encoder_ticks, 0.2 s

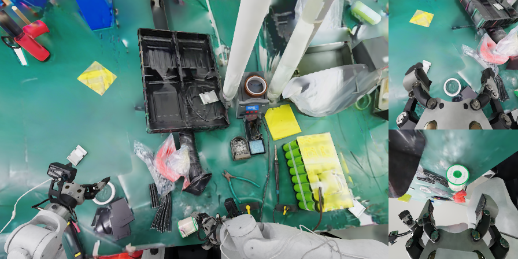R joints -42 -37 8 -135 117 35 -51, 174 -22 115, -3 51 -86, -85 -47 -25, 105. L joints 109 -79 -121 -132 52 -28 -61, 360 342 213, 78 -23 -59, -27 -96 1, 120. Camera 315 -5 972, 25 0 -97, 1 -100 0
1573,1625,2135,516,3383,2451,1469,105,3285,1146,674,543,2635,1724,1356,120

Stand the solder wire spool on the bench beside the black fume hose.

1562,1602,2129,519,3396,2419,1435,104,3285,1146,674,543,2635,1724,1356,120
